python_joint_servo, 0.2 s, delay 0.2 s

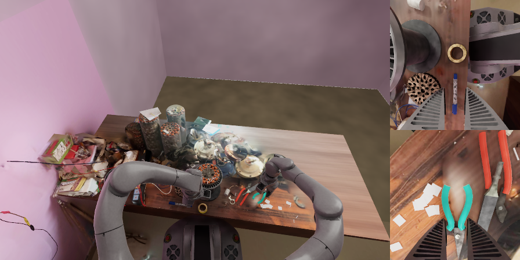R joints 10 -57 -120 -76 -6 20 62, 548 -387 19, 6 -7 -100, 75 66 0, 42. L joints -38 15 128 -113 -81 57 -16, 454 65 110, 18 9 -98, -98 14 -17, 40. Camera -44 8 1221, 68 2 -73, 0 -100 -2
right.servo_j([0.183, -0.987, -2.090, -1.329, -0.111, 0.351, 1.079])
right.gripper.move(0.042)
left.servo_j([-0.672, 0.263, 2.239, -1.976, -1.418, 0.991, -0.271])
left.gripper.move(0.040)

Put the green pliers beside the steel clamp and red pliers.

right.servo_j([0.248, -1.047, -2.088, -1.583, -0.027, 0.015, 1.183])
right.gripper.move(0.000)
